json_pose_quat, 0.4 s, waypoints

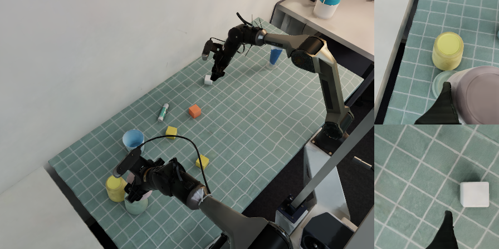R 494 -214 72, 24 17 -96, 53 -85 -2, 62. L 303 332 176, 55 13 -83, 21 -98 -1, 61. Camera -30 456 985, 39 -38 -84, -69 -72 0
{"right": {"position": [0.494, -0.214, 0.072], "rotation": [0.052, -0.951, -0.272, -0.139], "gripper": 0.062}, "left": {"position": [0.303, 0.332, 0.176], "rotation": [0.037, -0.951, -0.098, -0.291], "gripper": 0.061}}

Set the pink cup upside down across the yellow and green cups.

{"right": {"position": [0.512, -0.209, 0.035], "rotation": [0.053, -0.951, -0.272, -0.138], "gripper": 0.061}, "left": {"position": [0.342, 0.362, 0.160], "rotation": [0.033, -0.951, -0.101, -0.289], "gripper": 0.054}}
